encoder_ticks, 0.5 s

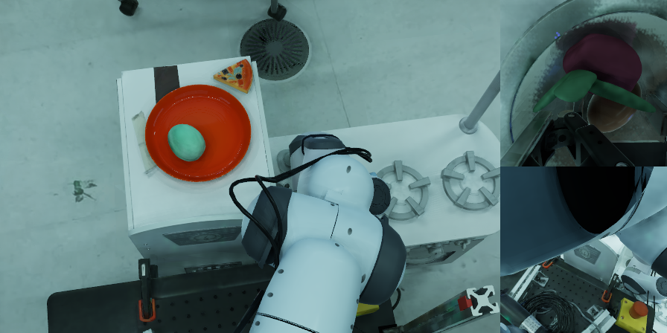R joints -27 88 4 -78 67 167 -65, 523 -222 -407, 26 20 -94, 43 85 30, 64. Camera 98 -22 1068, 34 -4 -94, -11 -99 0
1739,3048,2099,1160,2811,3946,1313,64

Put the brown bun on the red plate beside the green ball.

1729,3049,2108,1160,2815,3950,1299,11
